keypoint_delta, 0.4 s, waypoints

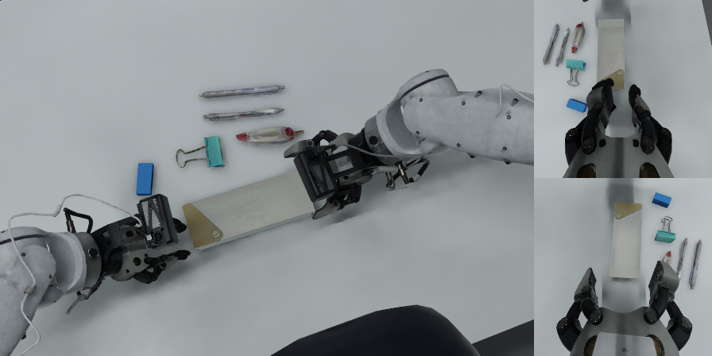R 54 1168 229, -72 63 -30, -38 0 92, 97. L -133 1154 141, 74 64 23, 30 0 -95, 24. Camera 1259, 0 98 20, 100 0 0

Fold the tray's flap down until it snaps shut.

R557475519500501496498499505 L461484488501501496498501505
